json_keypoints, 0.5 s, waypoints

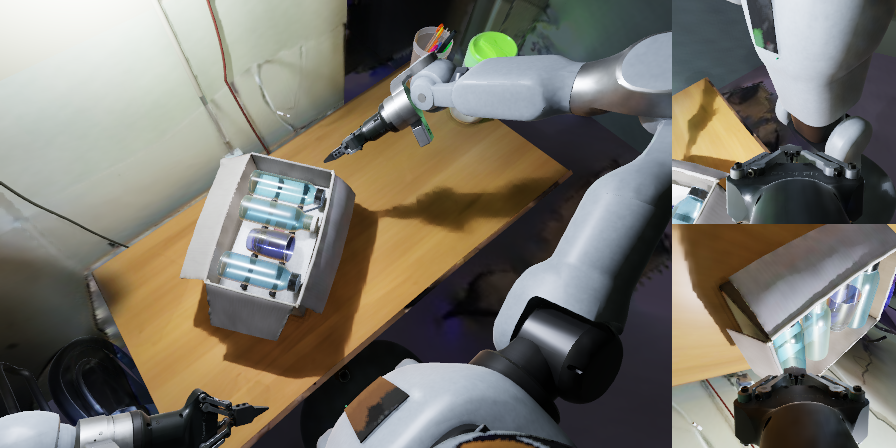R 522 -267 252, 34 69 -64, -36 72 59, 0. L 178 136 335, -38 -69 -61, -77 61 -21, 0. Camera 147 11 963, 30 -25 -92, -63 -77 0
{"right": {"points": [481.3, -349.9, 329.3, 525.6, -274.4, 246.6, 518.4, -259.9, 258.3]}, "left": {"points": [223.3, 218.8, 408.6, 169.9, 142.0, 332.8, 185.2, 129.9, 336.9]}}

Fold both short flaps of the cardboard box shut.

{"right": {"points": [475.3, -409.7, 280.4, 520.9, -321.6, 212.1, 515.6, -309.5, 227.1]}, "left": {"points": [223.3, 246.3, 336.5, 167.9, 158.4, 275.6, 185.4, 148.6, 277.0]}}
